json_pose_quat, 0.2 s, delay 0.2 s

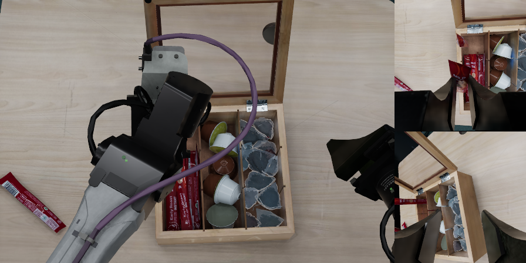R 320 -179 182, 84 25 -48, -13 -77 -62, 55. L 335 111 214, 65 7 -76, 4 -100 -6, 16. Camera 48 45 1058, 32 1 -95, 3 -100 0
{"right": {"position": [0.320, -0.179, 0.182], "rotation": [0.261, -0.834, 0.214, -0.437], "gripper": 0.055}, "left": {"position": [0.335, 0.111, 0.214], "rotation": [0.036, -0.938, -0.007, -0.346], "gripper": 0.016}}

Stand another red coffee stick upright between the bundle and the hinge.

{"right": {"position": [0.320, -0.179, 0.181], "gripper": 0.056}, "left": {"position": [0.377, 0.071, 0.238], "rotation": [0.022, -0.842, -0.031, -0.539], "gripper": 0.012}}
